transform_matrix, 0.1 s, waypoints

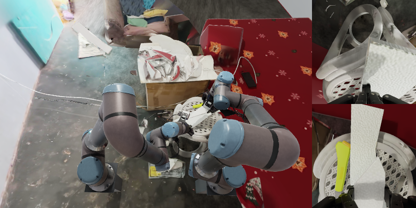R 419 -294 89, -4 7 -100, -90 -43 0, 55. L 314 -188 29, 40 -51 -76, 78 63 -1, 1. Camera -142 38 1072, 51 0 -86, 2 -100 1
right matrix: 0.424 -0.905 -0.036 0.419 -0.902 -0.426 0.074 -0.294 -0.082 0.001 -0.997 0.089; gripper: 0.055
left matrix: -0.480 0.780 0.401 0.314 0.592 0.626 -0.508 -0.188 -0.647 -0.007 -0.762 0.029; gripper: 0.001

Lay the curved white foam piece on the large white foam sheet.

right matrix: 0.425 -0.904 -0.040 0.432 -0.901 -0.427 0.078 -0.297 -0.087 0.003 -0.996 0.091; gripper: 0.014
left matrix: -0.483 0.778 0.401 0.313 0.596 0.628 -0.501 -0.187 -0.642 -0.002 -0.767 0.026; gripper: 0.000
